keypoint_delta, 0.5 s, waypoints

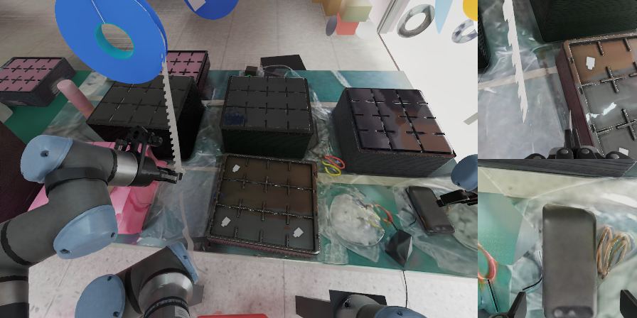R 647 631 220, 0 100 8, 100 0 3, 87. L -201 514 274, 37 87 34, 89 -23 -38, 2. Camera 750, -4 84 54, 100 4 0

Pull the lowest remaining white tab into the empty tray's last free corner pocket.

R500500500495500500504500500 L594506600521493479532494479
